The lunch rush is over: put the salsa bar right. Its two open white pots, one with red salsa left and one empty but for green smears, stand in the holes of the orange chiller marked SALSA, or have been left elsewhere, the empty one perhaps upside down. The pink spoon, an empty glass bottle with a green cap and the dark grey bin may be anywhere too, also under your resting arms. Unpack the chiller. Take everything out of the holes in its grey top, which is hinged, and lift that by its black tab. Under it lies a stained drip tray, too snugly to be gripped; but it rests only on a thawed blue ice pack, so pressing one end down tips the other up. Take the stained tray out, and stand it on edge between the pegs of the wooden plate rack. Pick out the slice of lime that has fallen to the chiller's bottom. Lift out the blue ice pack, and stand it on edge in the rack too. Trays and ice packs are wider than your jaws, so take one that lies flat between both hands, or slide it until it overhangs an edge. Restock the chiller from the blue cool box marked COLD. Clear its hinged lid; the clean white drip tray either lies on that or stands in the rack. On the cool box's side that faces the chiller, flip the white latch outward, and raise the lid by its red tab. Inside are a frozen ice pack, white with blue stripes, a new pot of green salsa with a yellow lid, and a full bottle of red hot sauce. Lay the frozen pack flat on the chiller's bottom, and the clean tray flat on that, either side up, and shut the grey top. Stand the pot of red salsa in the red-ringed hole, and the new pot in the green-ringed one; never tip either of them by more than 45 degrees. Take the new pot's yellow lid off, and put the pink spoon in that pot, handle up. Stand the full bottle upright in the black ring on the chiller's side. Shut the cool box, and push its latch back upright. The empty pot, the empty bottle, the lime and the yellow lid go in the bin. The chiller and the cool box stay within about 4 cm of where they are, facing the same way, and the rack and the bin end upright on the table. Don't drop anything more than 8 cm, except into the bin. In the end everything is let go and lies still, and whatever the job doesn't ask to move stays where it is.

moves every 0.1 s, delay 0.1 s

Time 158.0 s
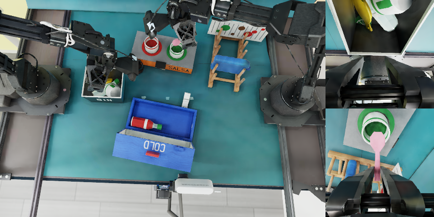C574 R525674368530595507482498598009 L436675331451587501501502400035

R502526499498500494492 L530483483497504497500
R502524499498501494492 L548492470494507497500
R501522498498500495492 L560499460491508496500
R501520498498500496492 L566502454490509496510
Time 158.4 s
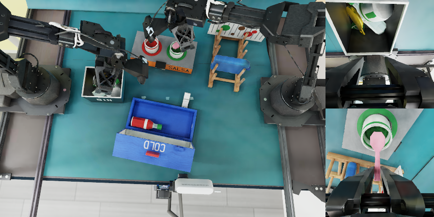C574 R525679368534594506482501598009 L450671323453588498496496400035

R500518499499500497492 L568502451489509496510
R501515499499501497492 L567503451489509496506
R502513499499501497492 L565505452489509496500
R502511498499501497492 L559509455489509496500
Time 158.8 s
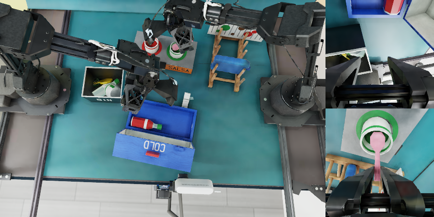C574 R525681368534594505481501598009 L472674308454588491486483402045

R502511499499500497492 L552513457489509497500
R502511499499500497492 L538516467491507498500
R502510499 L525518476494505499500
R502508499 L513515486497503500500
